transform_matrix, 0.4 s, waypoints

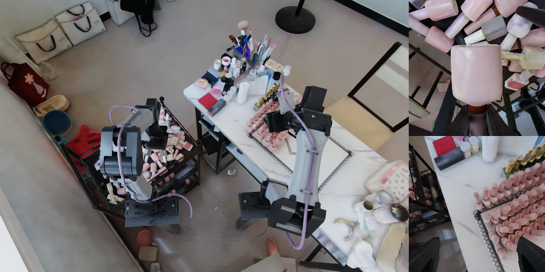R 246 -247 363, 60 23 -77, 28 -96 -6, 65. L 253 182 156, -7 -13 -99, 98 -19 -4, 13. Camera -176 21 1067, 46 -2 -89, -6 -100 -1
right matrix: 0.752 0.278 0.598 0.246 0.175 -0.958 0.225 -0.247 0.636 -0.065 -0.769 0.363; gripper: 0.065
left matrix: 0.182 0.981 -0.070 0.253 0.973 -0.190 -0.133 0.182 -0.144 -0.044 -0.989 0.156; gripper: 0.013

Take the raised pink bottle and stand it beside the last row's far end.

right matrix: 0.451 0.662 0.598 0.217 0.340 -0.748 0.570 -0.201 0.825 -0.054 -0.563 0.314; gripper: 0.064
left matrix: 0.333 0.919 -0.210 0.249 0.835 -0.391 -0.388 0.022 -0.438 -0.046 -0.898 0.212; gripper: 0.000
